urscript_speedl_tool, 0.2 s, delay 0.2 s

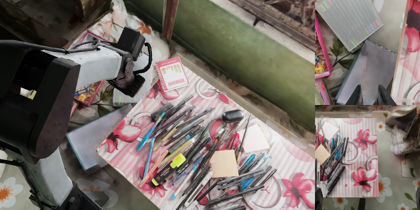R 346 356 -131, 28 89 36, 78 0 -62, 98. L -93 695 313, 0 98 21, 83 12 -55, 18. Camera 774, 0 94 34, 100 0 0

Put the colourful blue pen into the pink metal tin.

speedl(in_tool([0.000, 0.000, 0.000, 0.00, 0.00, 0.00]), a=5) # right
rq_move(0) # right
speedl(in_tool([-0.057, 0.124, -0.013, -0.13, -0.07, 0.07]), a=5) # left
rq_move(212) # left
